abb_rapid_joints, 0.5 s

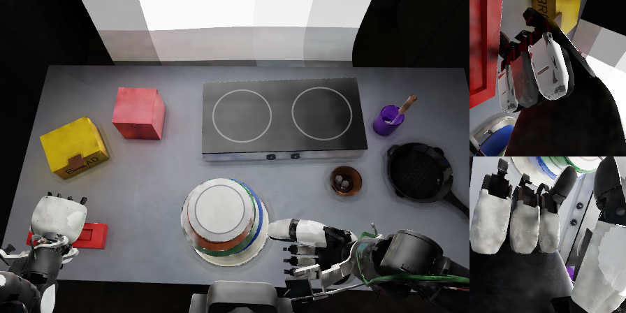R joints -12 -30 17 -1 -58 91, 251 -55 224, 71 68 -16, 11 11 99, 22, tips 44 96 66, 46 47 71, 26 75 5, 39 74 -10, 51 73 -28. L joints 98 -36 32 131 73 -85, 266 399 83, -3 13 -99, 100 -3 -3, 53, tips 17 -111 79, 18 -32 81, 18 -73 13, 35 -73 3, 51 -72 -7. Camera 150 -8 870, 36 4 -93, 2 -100 -4
T_ROB_R: MoveAbsJ [-11.7,-30.4,17.2,-1.0,-58.0,91.3], vmax, fine, tool0;
T_ROB_R: g_MoveTo 22.5;
T_ROB_R: Set_thumb [44.0,96.4,65.9];
T_ROB_R: Set_index [46.3,46.9,71.5];
T_ROB_R: Set_middle [25.7,74.6,4.9];
T_ROB_R: Set_ring [39.1,74.2,-9.8];
T_ROB_R: Set_little [51.5,73.0,-27.9];
T_ROB_L: MoveAbsJ [98.0,-35.8,31.8,130.6,72.9,-85.2], vmax, fine, tool0;
T_ROB_L: g_MoveTo 53.2;
T_ROB_L: Set_thumb [16.8,-111.2,78.6];
T_ROB_L: Set_index [17.9,-32.1,80.6];
T_ROB_L: Set_middle [17.6,-73.0,13.3];
T_ROB_L: Set_ring [34.6,-72.6,2.8];
T_ROB_L: Set_little [51.2,-71.7,-7.2];

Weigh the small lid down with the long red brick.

T_ROB_R: MoveAbsJ [-12.9,-22.8,22.2,0.4,-56.4,94.5], vmax, fine, tool0;
T_ROB_R: g_MoveTo 28.2;
T_ROB_R: Set_thumb [44.0,96.2,65.8];
T_ROB_R: Set_index [46.3,47.1,71.4];
T_ROB_L: MoveAbsJ [68.7,-20.9,21.3,120.0,51.4,-55.4], vmax, fine, tool0;
T_ROB_L: g_MoveTo 9.8;
T_ROB_L: Set_thumb [16.8,-111.1,78.5];
T_ROB_L: Set_middle [17.5,-73.0,13.2];
